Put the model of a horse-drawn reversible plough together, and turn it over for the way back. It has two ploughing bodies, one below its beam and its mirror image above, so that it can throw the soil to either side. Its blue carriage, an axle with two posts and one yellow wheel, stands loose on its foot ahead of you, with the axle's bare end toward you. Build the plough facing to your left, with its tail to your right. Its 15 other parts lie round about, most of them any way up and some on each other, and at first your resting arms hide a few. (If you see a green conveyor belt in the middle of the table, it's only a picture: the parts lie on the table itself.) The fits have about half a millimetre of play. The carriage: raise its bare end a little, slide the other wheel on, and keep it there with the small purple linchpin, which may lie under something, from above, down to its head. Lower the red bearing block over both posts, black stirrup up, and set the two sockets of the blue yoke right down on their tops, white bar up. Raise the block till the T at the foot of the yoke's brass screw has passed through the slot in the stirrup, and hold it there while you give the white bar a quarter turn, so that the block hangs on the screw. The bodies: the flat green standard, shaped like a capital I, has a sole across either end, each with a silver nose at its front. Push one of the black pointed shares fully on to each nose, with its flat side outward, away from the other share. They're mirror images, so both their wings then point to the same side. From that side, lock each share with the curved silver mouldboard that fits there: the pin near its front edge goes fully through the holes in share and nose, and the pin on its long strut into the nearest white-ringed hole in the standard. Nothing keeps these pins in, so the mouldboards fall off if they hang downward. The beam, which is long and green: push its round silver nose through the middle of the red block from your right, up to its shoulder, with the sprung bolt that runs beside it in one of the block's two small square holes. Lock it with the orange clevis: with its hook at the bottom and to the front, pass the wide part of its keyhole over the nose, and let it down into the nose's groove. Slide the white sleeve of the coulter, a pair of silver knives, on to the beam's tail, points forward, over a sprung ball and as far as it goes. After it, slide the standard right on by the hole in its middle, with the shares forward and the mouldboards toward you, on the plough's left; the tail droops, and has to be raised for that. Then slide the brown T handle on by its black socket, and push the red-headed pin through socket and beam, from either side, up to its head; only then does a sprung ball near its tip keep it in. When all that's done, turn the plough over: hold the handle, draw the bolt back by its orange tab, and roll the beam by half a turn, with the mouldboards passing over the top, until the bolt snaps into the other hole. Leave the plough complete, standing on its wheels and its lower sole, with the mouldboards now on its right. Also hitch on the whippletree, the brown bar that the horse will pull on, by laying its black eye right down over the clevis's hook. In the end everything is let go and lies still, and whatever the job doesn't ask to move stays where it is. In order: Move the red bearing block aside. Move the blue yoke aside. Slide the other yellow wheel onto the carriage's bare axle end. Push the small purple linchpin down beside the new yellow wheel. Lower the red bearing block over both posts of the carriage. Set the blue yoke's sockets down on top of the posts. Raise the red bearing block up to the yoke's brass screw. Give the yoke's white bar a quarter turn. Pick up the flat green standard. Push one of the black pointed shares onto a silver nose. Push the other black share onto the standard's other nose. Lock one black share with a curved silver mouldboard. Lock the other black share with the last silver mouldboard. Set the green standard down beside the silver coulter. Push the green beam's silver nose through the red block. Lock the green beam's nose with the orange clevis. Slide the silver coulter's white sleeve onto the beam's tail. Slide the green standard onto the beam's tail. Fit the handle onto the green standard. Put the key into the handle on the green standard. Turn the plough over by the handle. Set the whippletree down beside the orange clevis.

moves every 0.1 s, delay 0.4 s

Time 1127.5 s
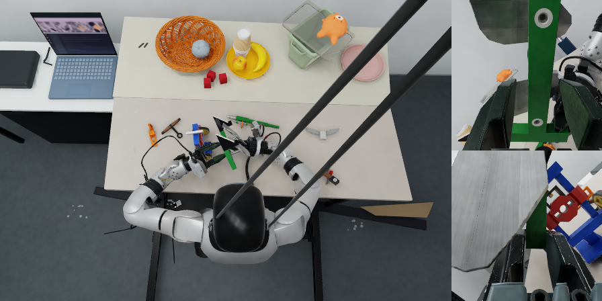C572 R501733330401484502490573568017e567721292 L502714321592478533539566436037e434716273

L509500502
L510499502
L508500501
L505500500500501501463
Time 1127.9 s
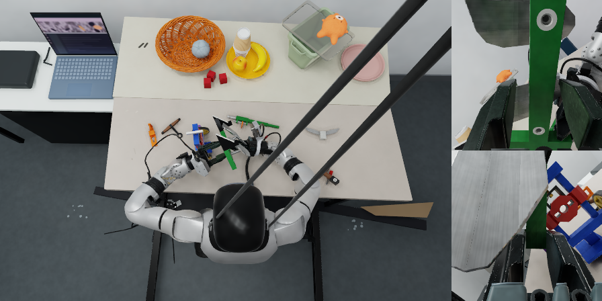C572 R501733330401484502490573568017e567721292 L505714322592478534539566436037e435717274

L503501500500501501463
L502500500501501500478
L502499500501500500481
L502499500501500500481
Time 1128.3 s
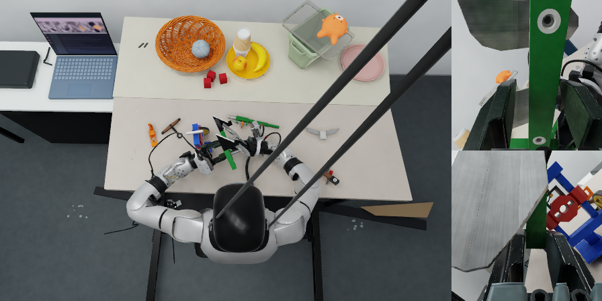C572 R501733330401484502490573568017e567721292 L507713323592479534539566436029e436718275

L501499500501500500481
hold
hold
hold
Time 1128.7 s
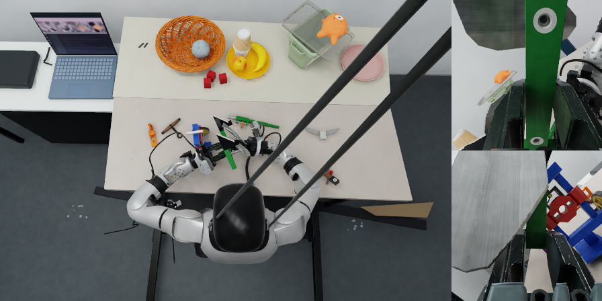C572 R501733331401484502490573568016e567721292 L507714323592479533538566436020e436718275

hold
R500500499500500500516
R499500499500500500516
R499500499500500500514
R501502502
R502502502
R501502502
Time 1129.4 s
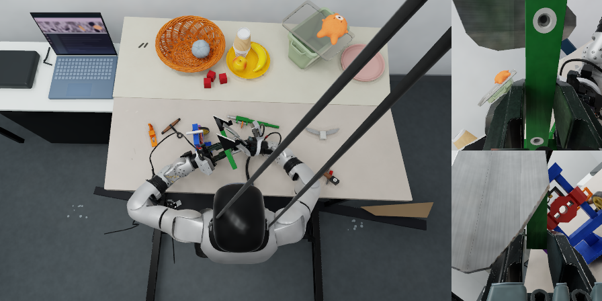C572 R501733330401484501489572568023e567721292 L508714323592479533538567436020e436718276

R501501502
R504501501
R507501500
R515502500
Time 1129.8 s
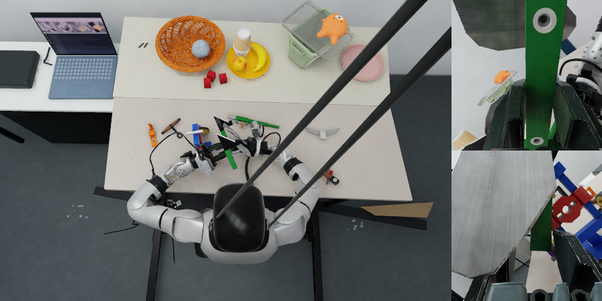C572 R501733330401484501489572568032e567721292 L508714323592479533538567436020e436718276

R521503499
R525504499
R525505498
R525505498e504503494
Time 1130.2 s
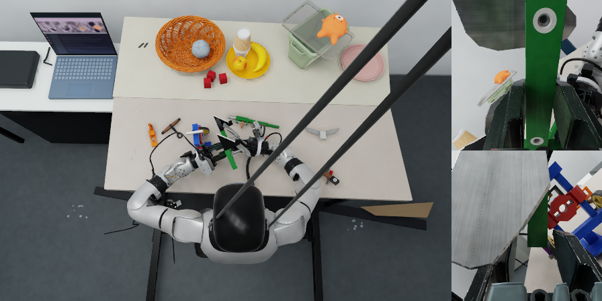C572 R502733330401484502490572568032e568721292 L508714323592479533538567436020e436718276

R526506498e504503495
R517502500
R508500500
R503500500
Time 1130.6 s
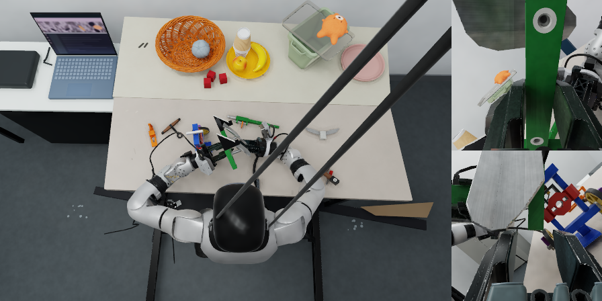C572 R511734330401483503490572568032e570720291 L508714323592479533538567436020e436718276

hold
hold
hold
hold
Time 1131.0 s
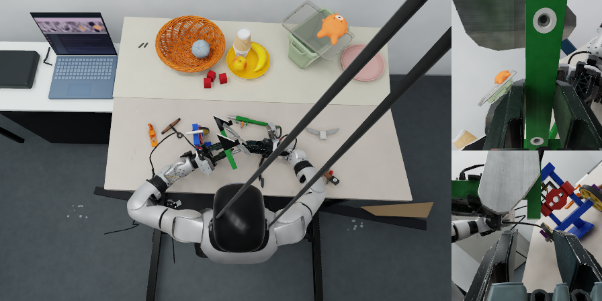C572 R516735330401483502489572568032e571721289 L508714323592479533538567436020e436718276

hold
hold
hold
hold
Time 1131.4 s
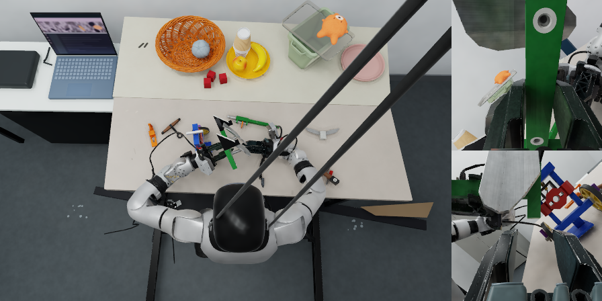C572 R516735330401484502490572568032e571721289 L508714323592479533538567436020e436718276

hold
R522501498
R545503497
R553486494499504500500
R547470491498507500500
R536449487500509502500
R523440488500509503500
R519436488500509503500 L520510503489500499490
R518435489500509504500e517469466 L540520506478500499490
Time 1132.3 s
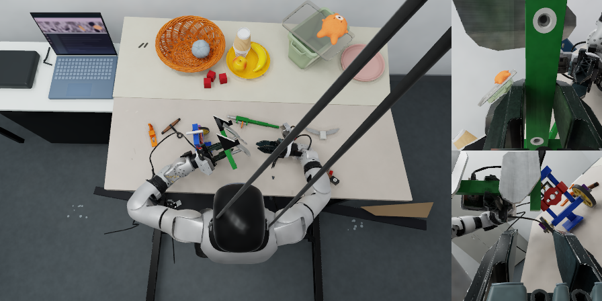C572 R531733329401486505493572569032e576717287 L508714323592479533538567436020e436718276

R519436489500510504500e511481466 L556529507468504500490
R520432489502510503500 L558534507465507503490
R513447493505506501500 L557536506464514504490
R505467496506502501500 L556538506464518505490
